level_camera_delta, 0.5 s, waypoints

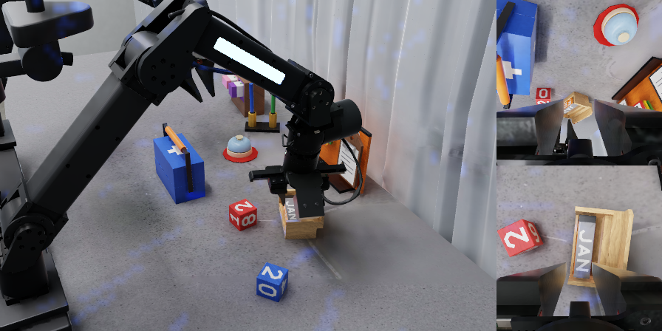R 83 538 752, -6 96 27, 99 2 17, 31. L -93 438 1000, 44 81 -38, 73 -8 68, 32. Camera 611, 0 53 85, 100 0 0

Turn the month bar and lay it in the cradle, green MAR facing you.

R504506512499511498501 L500500500500500500501
